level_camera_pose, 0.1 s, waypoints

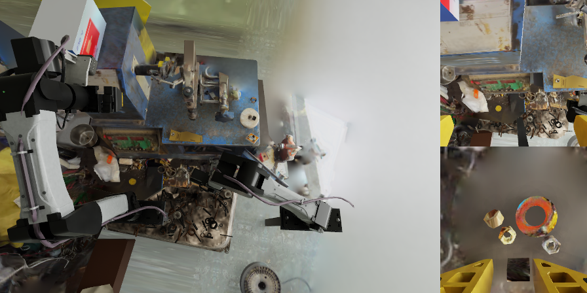R -11 1114 219, 3 94 33, 100 -1 -6, 29. L -322 558 324, 5 88 47, 100 -2 -6, 94. Camera 1132, 1 95 32, 100 -1 0
R497778305503594533600499494029 L419640331505588547600498494094

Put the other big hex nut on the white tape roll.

R498779304505594533600497494030 L419639331505588547600498494094
